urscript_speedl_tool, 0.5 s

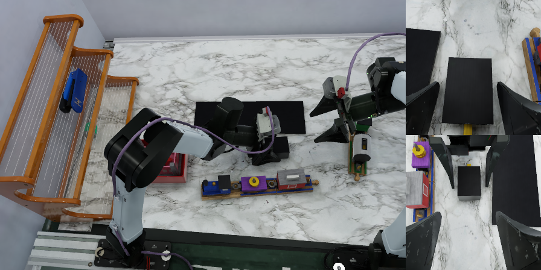R 205 734 430, -90 43 2, 1 -4 100, 74. L 112 840 436, 93 36 2, 3 -1 -100, 76. Camera 865, -10 86 50, 99 12 0

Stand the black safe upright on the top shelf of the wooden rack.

speedl(in_tool([-0.002, -0.002, 0.001, 0.00, -0.01, 0.00]), a=5) # right
rq_move(34) # right
speedl(in_tool([0.000, 0.000, 0.000, 0.00, 0.00, 0.00]), a=5) # left
rq_move(28) # left
